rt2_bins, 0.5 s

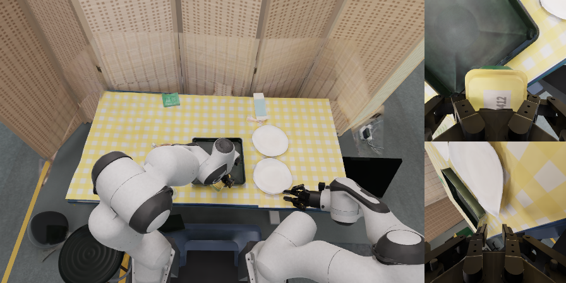R 269 -352 73, 27 82 -50, -63 -25 -74, 26. L 311 -27 113, 0 0 -100, -60 -80 0, 62. Camera -158 17 1255, 51 0 -86, 4 -100 3

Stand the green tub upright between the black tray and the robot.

0 128 128 128 128 128 128 177 97 131 115 128 127 158 189
